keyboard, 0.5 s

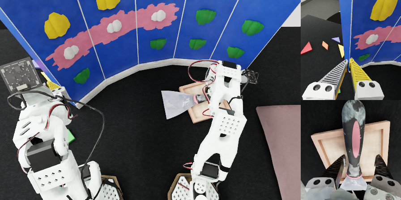R 190 549 263, 0 100 5, 14 5 -99, 44. L -164 338 180, -31 47 83, 94 0 35, 0. Camera 573, 2 91 42, 100 -2 0

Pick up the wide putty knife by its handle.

R> a1 f1 k1 x44
